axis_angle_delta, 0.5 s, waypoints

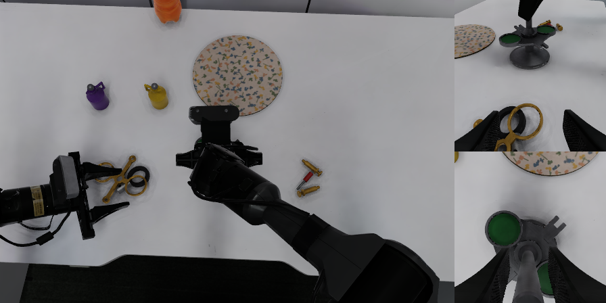R 350 -5 109, 42 1 -91, 5 -100 1, 34. L 285 188 68, 29 -86 -42, -95 -31 -2, 60. Camera 104 -28 872, 31 1 -95, 4 -100 0

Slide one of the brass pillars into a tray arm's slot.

right position: -0.4 0.1 1.7; rotation: 0.48 -0.65 0.59 1.1; gripper: 3.4
left position: 0.0 0.0 0.0; rotation: -0.21 0.89 -0.41 0.8; gripper: 6.0
